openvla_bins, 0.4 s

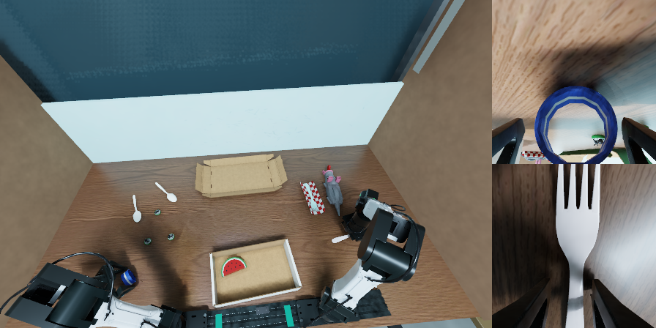R 440 296 859, 11 63 77, 26 73 -64, 32. L -438 423 753, 47 25 85, -65 -56 52, 78. Camera 872, -2 -65 -76

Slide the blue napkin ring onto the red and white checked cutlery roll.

127 129 128 129 129 127 89 128 128 129 127 129 128 99
